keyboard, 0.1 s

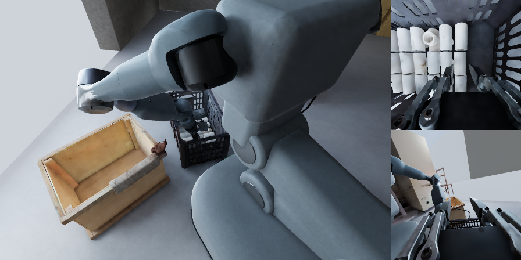R 95 423 840, -92 -6 -39, -40 15 91, 48. L 15 841 656, 26 95 17, 27 10 -96, 39. Camera 906, 0 75 66, 100 1 0

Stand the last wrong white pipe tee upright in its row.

L> d2 r7 w4 q3 l1 x1
